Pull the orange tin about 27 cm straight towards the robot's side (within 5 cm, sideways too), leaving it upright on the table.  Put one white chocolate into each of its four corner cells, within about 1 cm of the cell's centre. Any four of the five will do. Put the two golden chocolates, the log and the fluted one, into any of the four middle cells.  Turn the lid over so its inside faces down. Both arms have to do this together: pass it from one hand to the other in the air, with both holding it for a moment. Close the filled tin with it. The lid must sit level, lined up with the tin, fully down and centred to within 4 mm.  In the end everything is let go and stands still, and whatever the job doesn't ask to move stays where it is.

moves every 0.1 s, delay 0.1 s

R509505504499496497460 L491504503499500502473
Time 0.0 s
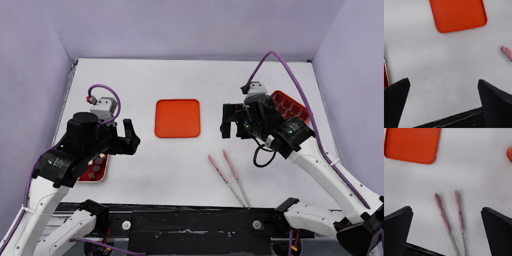C559 R538679362473567569596517521087 L454678351531557576595477479088

R518509509498492494460 L482507506498500503473
R538519518496483488463 L465514512497501506480
R552527525495474482491 L456520514495504509500
R562535528493466478495 L452525515494508510500
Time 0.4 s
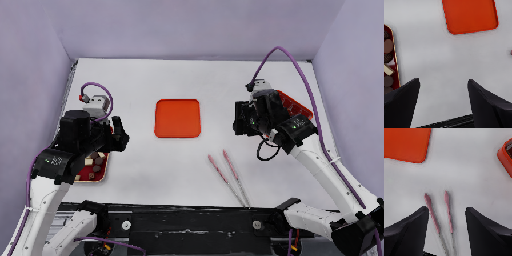C559 R546682366474570567596512524043 L445680354524559577597479485061

R563538528493458476500 L453525515494511511500
R560535528493454477500 L455524515494514511500
R559526532496451478500 L455522516496514511500
R549517531500456481500 L455519517497514511500
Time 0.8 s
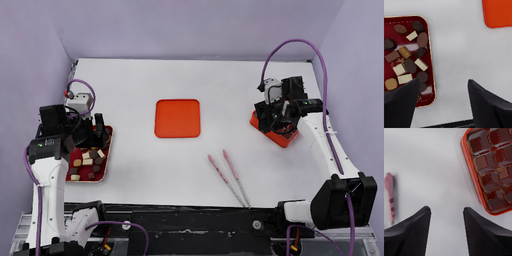C559 R569698375477585548588497548041 L426689359517569570599488488061

R540514526501461484500 L453514520499513511500
R522514515502471490500 L460507520501512510500
R510513510503480495500 L466497521504510510500
R502510507504488498500 L480489518507509508500
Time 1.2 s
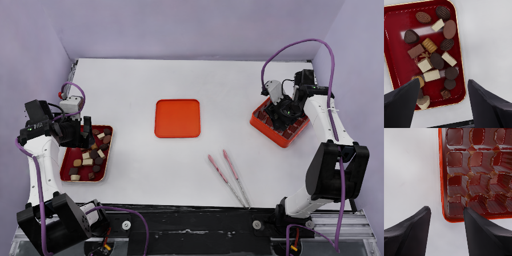C559 R582706381476590536568489573041 L412700361516578560598492483061

R499511505504493500500 L489484515508507505500
R498509504503496501500 L495483512508505503500
R498504505503497502500 L498483511508504502500
R498498506503497502500 L499484510507503501500
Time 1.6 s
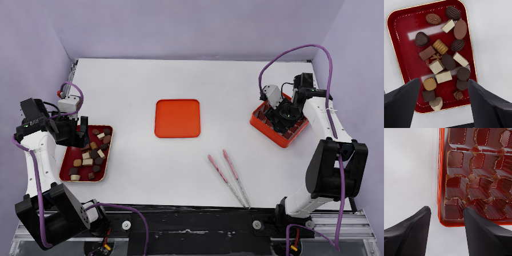C559 R583710381476590535562487577041 L409700363515579560598497479061

R497498505502498502500 L499484510507503501500
R497498504502498502500 L499484510507503501500
R498498504502498502500 L499484510507503501500
R498498504502498502500 L499484510506502500500
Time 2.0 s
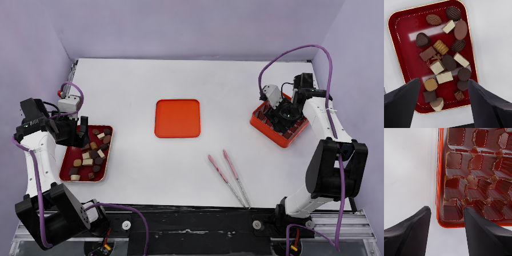C559 R583710382476590536562486577041 L408700363516579560598497478061

R498498504502499502500 L499484509506502500500
R497498504502499502500 L499484509506502500500
R497498504 L499485509506502500500
R497498503 L499485509506502500500
R498498503 L499485509506502500500
R497499503 L499485509506502500500
R497498503 L499485509506502500500
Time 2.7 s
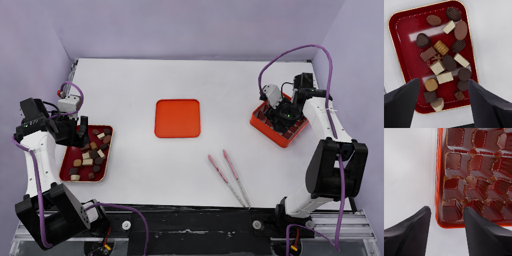C559 R583709382476590536562485577041 L408700363516578560598497478061

R498499503 L500487508505502500500
R497499502 L500491506504502500500
R497498503 L501496503
R497499502
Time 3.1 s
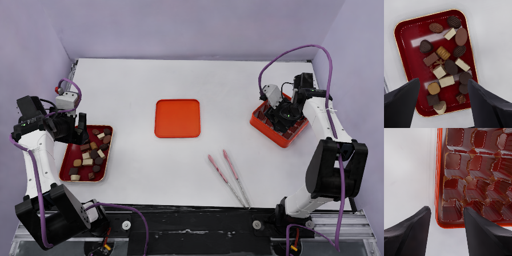C559 R583709382476590537562485577041 L408697365517576563597498476061

R498499502
R497499502
R497499502
R497499502
R497499502
R497499502
R497499502
R498499502
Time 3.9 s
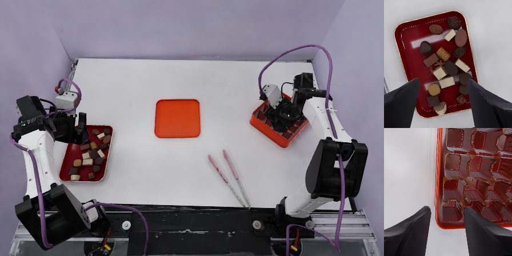C559 R583709382475590537561485577041 L408696365517575564597498476061

hold
hold
hold
hold
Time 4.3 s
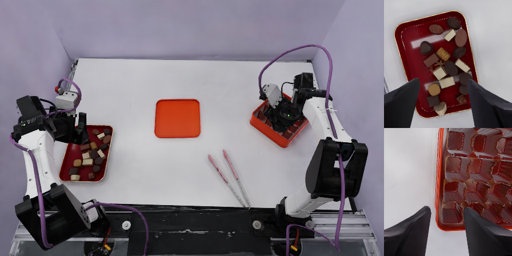C559 R582709383474589537561485578041 L408696365517575564597498476061

R495503499497505503500 L496507495497504503479
R490507497494510506500 L491514490494509505479
R490516498491509506500 L482530478486518510484
R492524499489507505500 L476545466479526514500
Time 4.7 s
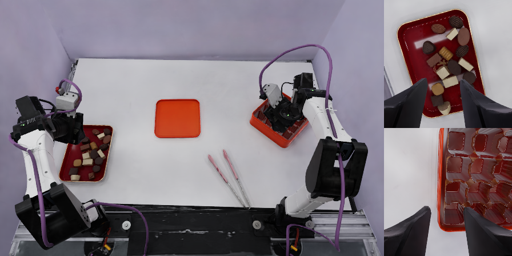C559 R582710382473589536564488576041 L406697365517576563596502472041

R494529499489504503500 L478552462477528514500
R495529500490503502500 L482551461478527514500
R496521501493502501500 L489547468483521511500
R496515501495501501500 L495548471485514507500
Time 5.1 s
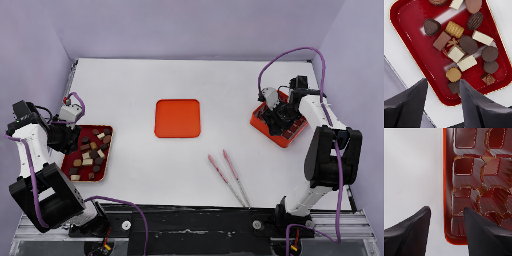C559 R581719382472592527568499573041 L399708359519586547586508450041

R496508501497501500500 L499546475488508504500
R496503501 L499541482491504502500
R496500500 L499533486493501502500
R496500500 L499529488494500501500
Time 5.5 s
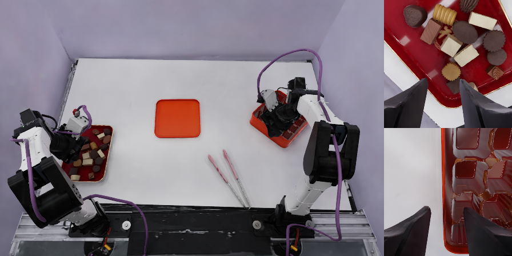C559 R581722382472593525568501573041 L399718355520590539581508441041

R496500500 L500523487494499501500
R496500500 L501519486494499500500
R496500499 L502516486493499500500
R496500499 L503515485493499499500
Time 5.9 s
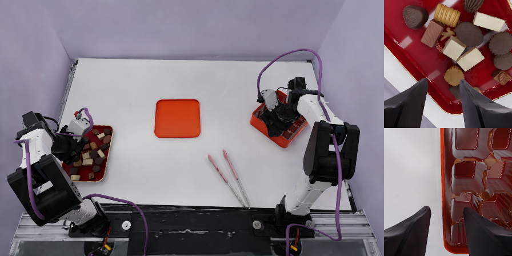C559 R581722382472593525568501573041 L398721356519590540580510441041

R496500499 L503515484492499499500
R496500499 L504515483492499499500
R496500499 L504515483492499499500
R497500499 L504514483492499499500
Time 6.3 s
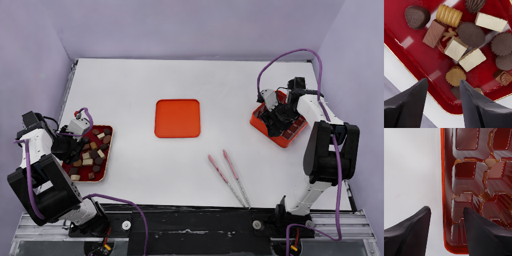C559 R581722382472593525568501573041 L398721357518590540580510441041

L504514483492499499500
L504514483492499499500
L504515483492499499500
L504515483492499499500
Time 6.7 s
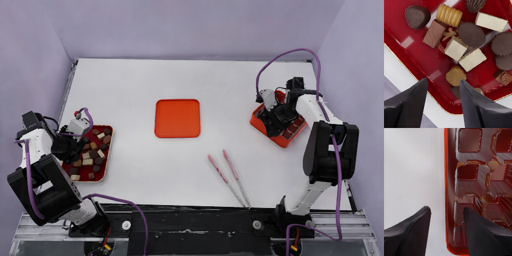C559 R580722382471593525569502573041 L398721356518590540580510441041

L504513485493499498500
L504511487494499499500
L504510487494499499500
L504510487494499499500
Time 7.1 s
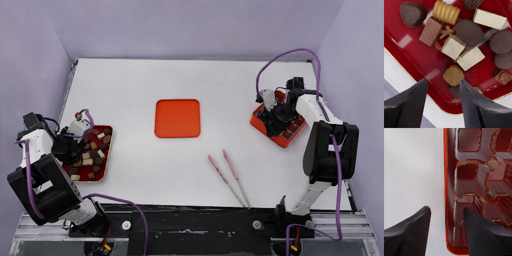C559 R580722382472593525569501573041 L398723355518590539580509441041

L504509488494499498500
L504509488495499498500
L504509488495499498500
L504509488495499498500
L504509488495499498500
L505509488495500498500
L504508490495500499500
L503506492496500499500
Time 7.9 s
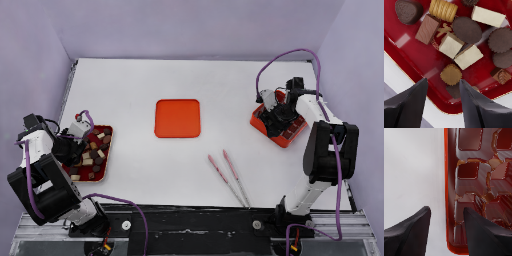C559 R580722382472593524569502572041 L398724354519591538580508441041

L502504493496500499500
L503504494496500499500
L503504494496500499500
L503503494497500499500
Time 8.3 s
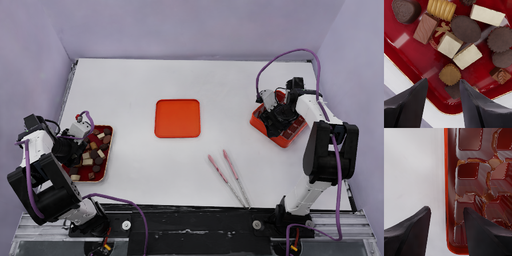C559 R580722382472593524569502572041 L398724354519591537580507441041

L503503494497500499500
L503503494497500499500
L503503494497500499500
L503503494497500499500
L503503494497500499500
L503503494
L502502495
L502502496
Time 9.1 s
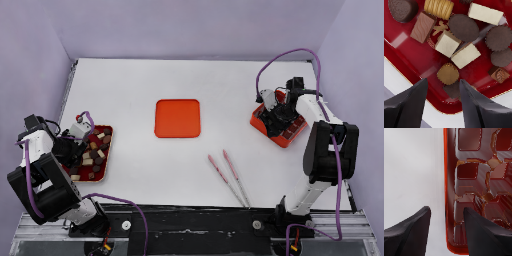C559 R580722382472593524569502572041 L399725353519591536580506441041

hold
hold
hold
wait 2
R499500500500500501460 L500507500498500499500
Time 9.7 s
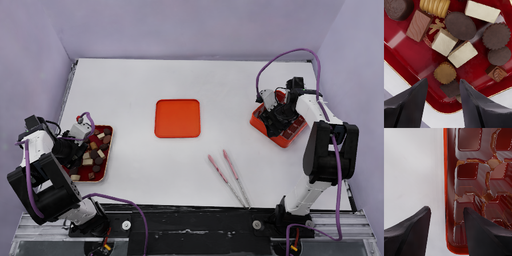C559 R580722382472593524569502572041 L399725352520592535581505441041

R499500500500500500460 L499513500496500498500
R499500500500500500473 L499518500495500497500
R499500500500500501490 L498519502495500497500
R498500494500503501490 L497514504
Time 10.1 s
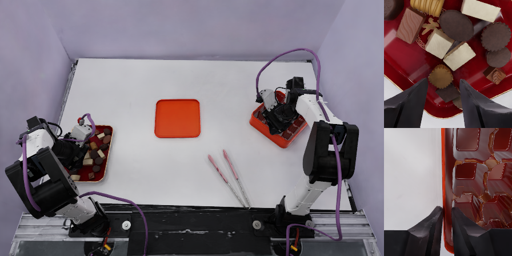C559 R580722382472593524569501573010 L400729351523593529581499441041

R496501487500506501490 L496510506500500500500
R492501473500512501490 L496504507
R489501459499518501490 L496501506
R487501446499524501490 L496500506502500501481
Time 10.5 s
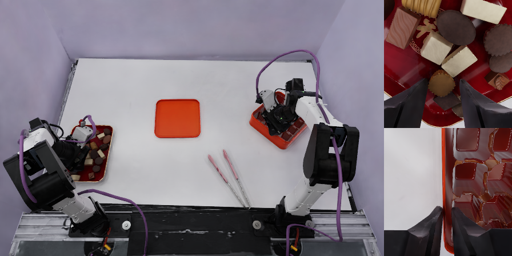C559 R579722380473593527572501570010 L400732351525593526581495441041

R487502442499527500490 L497500505502500501481
R488502443500530500490 L497499505502500501486
R489502445500532500490 L497499505502500501492
R490502448501533500490 L497488505502500501492
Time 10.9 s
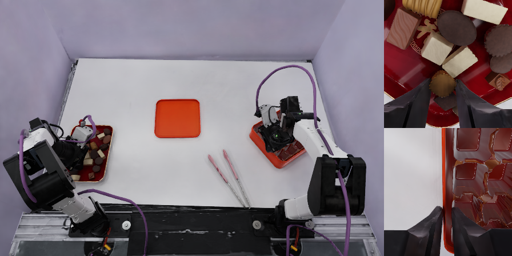C559 R574721362479593530584502554010 L400733351525593526581495441030

R491503448501534500490 L497476505502500501492
R492504448500533500490 L499457505
R494505449499532500490 L501438508503501502490
R498506458498528500490 L521436509504506502490
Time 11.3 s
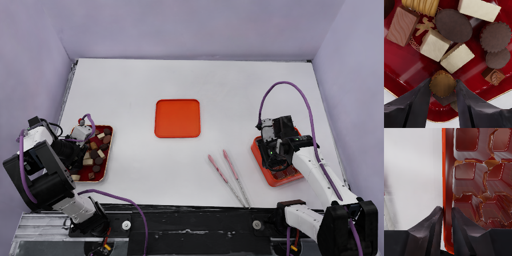C559 R568720347486592537595501532010 L400728351525593525581494441030

R501508466497524499490 L544444507503511501490
R506508480497519498490 L573465503501517500490
R507509488498513497490 L586479502500518499490
R508509494499510497522 L589487504501517499490
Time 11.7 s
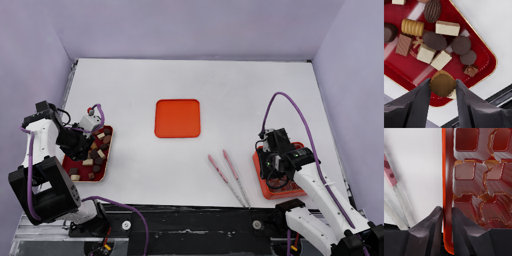C559 R566720338492592537599503515010 L413714354527593524570498429030

R508509495499507497522 L589494503500515499490
R507508495499505498521 L588497505500514499490
R507508495499503498500 L588497510502514499490
R506500495499503498500 L588496514503513499490
